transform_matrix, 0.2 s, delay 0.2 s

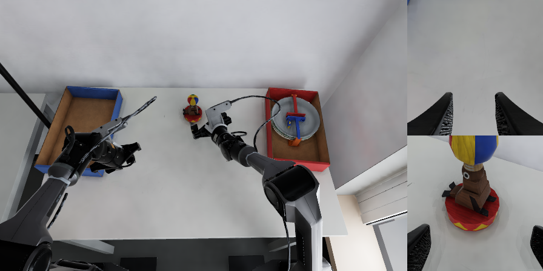R 502 -24 47, 74 41 -54, 48 -88 -2, 93. L 302 212 119, 21 -16 -96, 41 -88 24, 40. Camera -3 1 850, 48 -3 -87, 1 -100 3
right matrix: 0.479 0.477 0.737 0.502 0.245 -0.879 0.410 -0.024 0.843 -0.016 -0.538 0.047; gripper: 0.093
left matrix: 0.889 0.408 0.210 0.302 0.443 -0.882 -0.160 0.212 0.120 0.235 -0.964 0.119; gripper: 0.040

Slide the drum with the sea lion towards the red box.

right matrix: 0.438 0.491 0.753 0.502 0.235 -0.871 0.432 -0.016 0.868 -0.012 -0.497 0.054; gripper: 0.094
left matrix: 0.864 0.445 0.237 0.310 0.482 -0.866 -0.130 0.222 0.147 0.226 -0.963 0.124
